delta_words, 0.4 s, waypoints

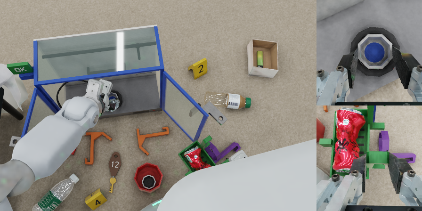R 204 988 182, -33 82 47, 82 0 57, 27. L -173 1110 443, 16 85 50, 95 0 -31, 46. Camera 1172, 0 94 35, 100 0 0

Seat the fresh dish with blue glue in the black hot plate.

R tipaway 0 close 27 L right 1 away 1 tipaway 0 open 12
